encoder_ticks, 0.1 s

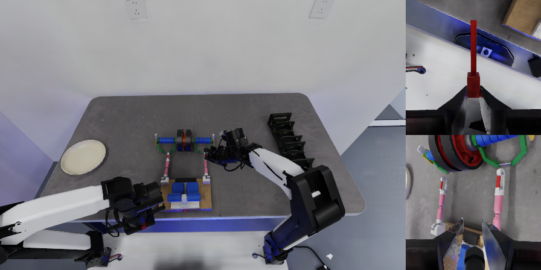R joints 24 88 53 -16 -27 35, 330 -82 120, 34 63 -70, 7 -76 -65, 20. L joints -65 69 53 -75 2 -89, 66 139 120, -5 0 -100, 39 -92 -2, 14. Camera -126 -53 815, 64 -1 -76, -1 -100 0
2317,3046,2656,1863,1744,2441,20,1305,2830,2652,1194,2067,1041,14

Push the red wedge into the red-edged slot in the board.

2331,3051,2641,1928,1821,2514,20,1250,2911,2678,1257,2077,1051,0
